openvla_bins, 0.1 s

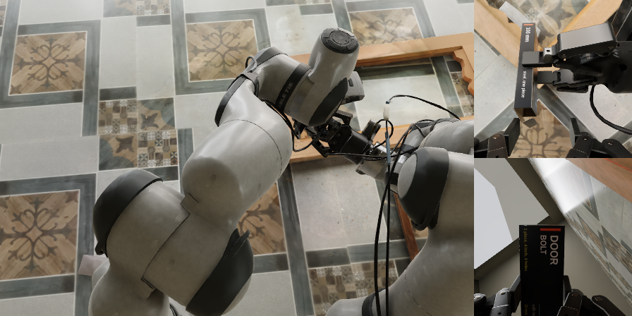R 200 -105 1124, -81 -54 21, -36 75 56, 49. L 179 -69 1051, -1 40 92, 79 56 -24, 62. Camera 1192, 1 -39 -92

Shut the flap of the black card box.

128 128 128 128 128 128 141 129 128 128 128 128 128 178
